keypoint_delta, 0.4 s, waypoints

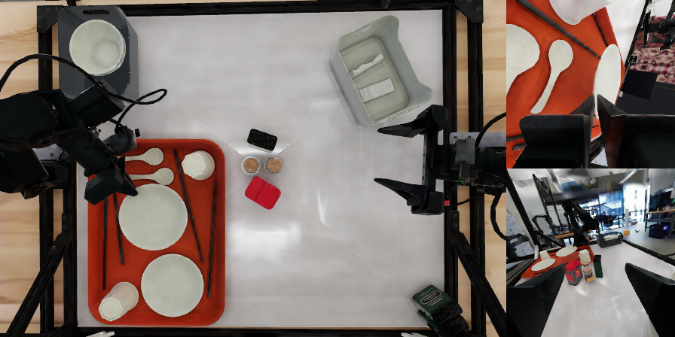R 207 524 22, -99 6 13, 14 17 98, 80. L -265 620 -44, 43 61 -66, 35 -79 -50, 3. Camera 697, -3 100 0, 100 3 0

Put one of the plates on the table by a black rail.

R500500500500501500500501500 L560438570550518568545509558
